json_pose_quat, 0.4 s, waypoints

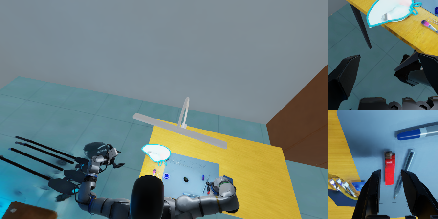R 124 -342 51, 0 0 -100, 35 94 0, 28. L 293 228 133, 38 -67 -64, -86 -50 2, 82. Camera -56 -37 1079, 62 -1 -78, 1 -100 2
{"right": {"position": [0.124, -0.342, 0.051], "rotation": [0.001, -0.177, -0.984, 0.001], "gripper": 0.028}, "left": {"position": [0.293, 0.228, 0.133], "rotation": [0.218, 0.787, -0.449, 0.363], "gripper": 0.082}}

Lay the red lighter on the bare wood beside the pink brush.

{"right": {"position": [0.123, -0.342, 0.019], "rotation": [0.003, -0.159, -0.987, 0.003]}}
